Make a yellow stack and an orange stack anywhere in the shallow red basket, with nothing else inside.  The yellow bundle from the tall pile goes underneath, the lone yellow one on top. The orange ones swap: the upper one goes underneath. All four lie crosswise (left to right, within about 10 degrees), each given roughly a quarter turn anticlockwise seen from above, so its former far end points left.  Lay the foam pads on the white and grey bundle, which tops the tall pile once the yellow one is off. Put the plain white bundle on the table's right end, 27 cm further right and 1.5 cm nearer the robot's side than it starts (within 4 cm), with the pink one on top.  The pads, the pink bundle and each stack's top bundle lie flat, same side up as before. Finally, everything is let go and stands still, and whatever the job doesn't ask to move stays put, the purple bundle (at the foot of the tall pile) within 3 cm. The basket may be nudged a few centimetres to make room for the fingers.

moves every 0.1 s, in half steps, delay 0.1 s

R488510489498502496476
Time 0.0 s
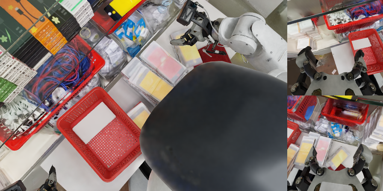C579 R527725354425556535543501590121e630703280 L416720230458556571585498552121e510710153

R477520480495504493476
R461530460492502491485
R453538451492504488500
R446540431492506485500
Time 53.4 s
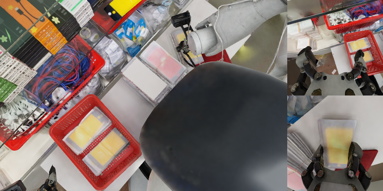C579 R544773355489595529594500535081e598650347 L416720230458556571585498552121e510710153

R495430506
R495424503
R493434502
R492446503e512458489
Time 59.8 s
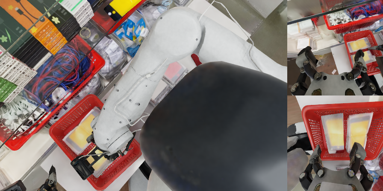C579 R466749252476595480437500578096e521645316 L416720230458556571585498552121e510710153

R554496574500534500500
R553500576498534499500
R553500579500536500500
R555500577500538500500
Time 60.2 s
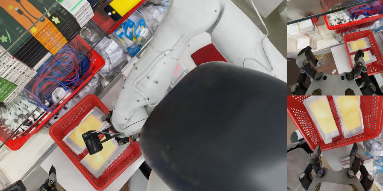C579 R477747270470595489463499593096e533643330 L416720230458556571585498552121e510710153

R556500576498538499500
R553500576499536502500
R553500576500536500500
R556502576498538499500
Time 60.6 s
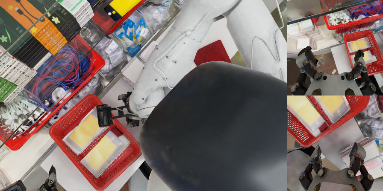C579 R488747286467594497490499599096e548644340 L416720230458556571585498552121e510710153

R551500575499538502500
R553502576498538499500
R554502574498536499500
R553502576500538500500
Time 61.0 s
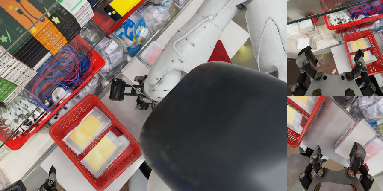C579 R497747300467594505514500599096e562645346 L416720230458556571585498552121e510710153

R553500576500538500500e577492512
R553500576499538502500e577488506
R552500580500538500500
R553500579500538500500
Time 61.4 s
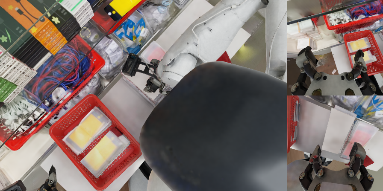C579 R507747316469594514541500591096e579645348 L416720230458556571585498552121e510710153

R548500572500534500500
R545500567500532500500
R534500552500526500500
R525500541499520502500e527488494
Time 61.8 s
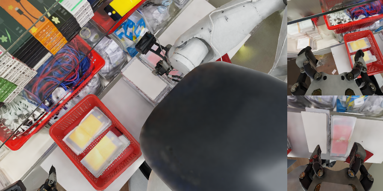C579 R517747330473594520561500579096e593646348 L416720230458556571585498552121e510710153

R513500522499510502500e508484497
R502498513
hold
hold
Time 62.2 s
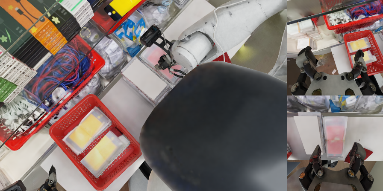C579 R519747333474594522566501575096e596645347 L416720230458556571585498552121e510710153

hold
R500518503
R500536503
R504548498
R504546498501502498500
R504542498e463506505
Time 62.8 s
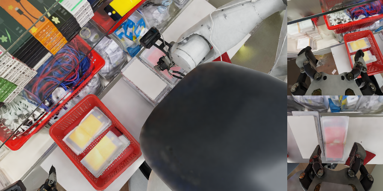C579 R519754334473594522566501575096e593648348 L416720230458556571585498552121e510710153

R503538497e462500504
R504532501
R503528500
R504524498
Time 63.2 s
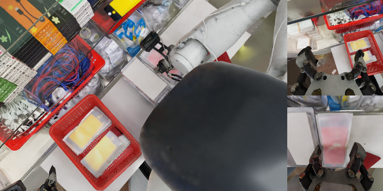C579 R519761334473594523566501575096e587649349 L416720230458556571585498552121e510710153

R503518500e477496501
R503510500498500499460e480492501
R503504503501498498460
R503502503501500498460
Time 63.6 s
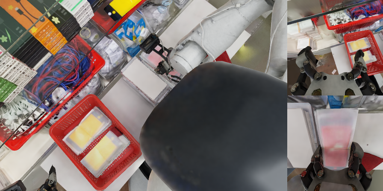C579 R519764333473594522566501575083e584649349 L416720230458556571585498552121e510710153

R503502503501500498460
R503502503500500500460
R503502503500500500460
R503490503
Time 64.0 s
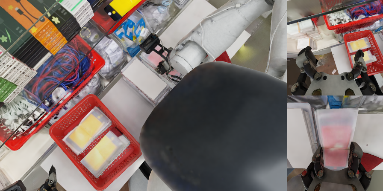C579 R519764333473594522566501575081e584649349 L416720230458556571585498552121e510710153

R503480503
R502468501
R502462504e508462497
R499474504e500470497
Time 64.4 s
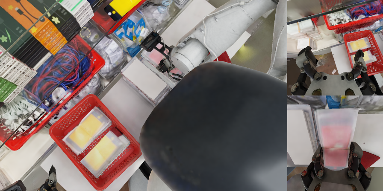C579 R520760334474594522566500575081e586646349 L416720230458556571585498552121e510710153

R496488502
R497496497
R497498495
R495496496
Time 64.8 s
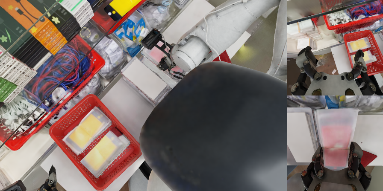C579 R520758335474594523566500575081e586643348 L416720230458556571585498552121e510710153

R495498496
R497498497
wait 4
R514500515
R527500529
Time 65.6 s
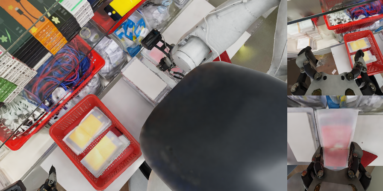C579 R520757335473594522565501576081e588642348 L416720230458556571585498552121e510710153

R550500552
R562500568e556470485
R575502582e560470481
R576500586
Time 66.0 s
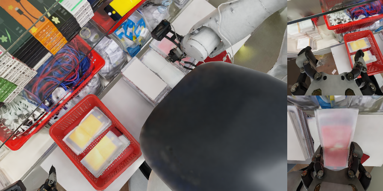C579 R532758346473594521565502576081e597639346 L416720230458556571585498552121e510710153

R561524570
R543548551
R527560524
R516558509
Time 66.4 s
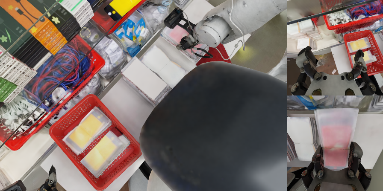C579 R541765357473594523566501575081e601639345 L416720230458556571585498552121e510710153

R507544501
R507534498
R504518501500500497517
R504506501500500497517
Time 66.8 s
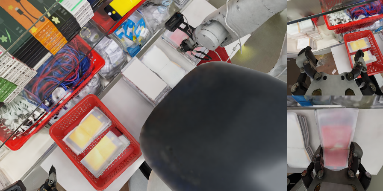C579 R541771357473594522566501575082e599644346 L416720230458556571585498552121e510710153

R503502503498502499514
R504502501
R503502503
R504502501
